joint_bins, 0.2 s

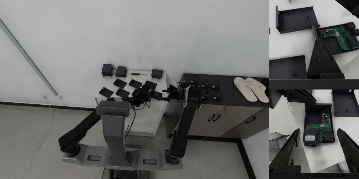R joints -13 125 -69 12 65 -69, 410 -271 46, 34 85 -40, 93 -37 0, 69. L joints -55 152 -111 -18 19 -6, 430 -178 35, 75 -52 -41, -57 -83 0, 0. Camera -218 -93 934, 60 3 -80, 6 -100 0

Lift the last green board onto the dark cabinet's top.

128 128 130 125 129 128 166 128 128 129 123 129 127 0
